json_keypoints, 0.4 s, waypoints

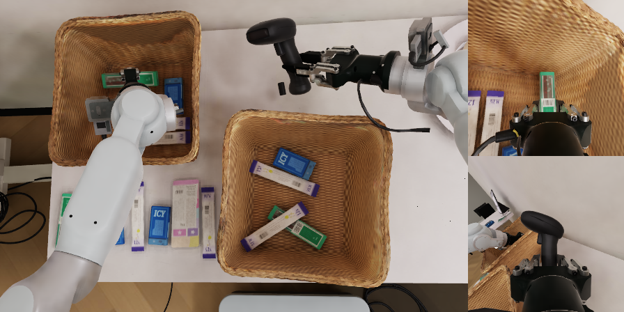R 721 10 181, 29 87 -40, 71 -48 -52, 35. L 749 378 40, 52 35 -78, 83 -2 55, 34. Camera 433 45 905, 15 10 -98, 0 -99 -10
{"right": {"points": [685.5, -94.4, 229.1, 701.0, 22.8, 194.9, 740.2, -3.7, 166.2]}, "left": {"points": [686.7, 335.9, 133.5, 772.0, 377.5, 55.2, 726.9, 378.4, 25.3]}}

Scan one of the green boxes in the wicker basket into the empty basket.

{"right": {"points": [685.8, -94.5, 229.1, 713.6, 14.4, 186.0, 727.8, 4.8, 175.6]}, "left": {"points": [686.3, 337.1, 125.1, 775.4, 379.0, 49.3, 721.4, 379.8, 13.8]}}
